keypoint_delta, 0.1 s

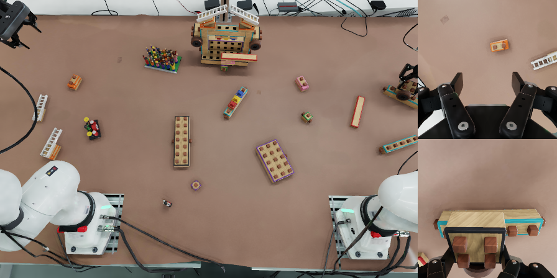R 861 974 560, -19 90 -40, 85 -5 -53, 64. L -642 736 638, 8 99 14, -51 16 -84, 70. Camera 1044, -1 95 33, 100 1 0

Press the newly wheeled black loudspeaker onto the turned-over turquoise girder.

R504503501534498478466502520 L500500500498501496502499504
